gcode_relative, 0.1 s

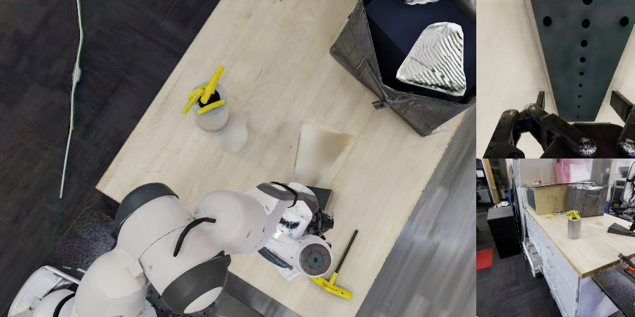R 415 -279 11, 15 6 -99, 38 -93 0, 88. Camera 280 -167 1435, 17 11 -98, 52 -86 -1

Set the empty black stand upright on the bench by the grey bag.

G4 P0
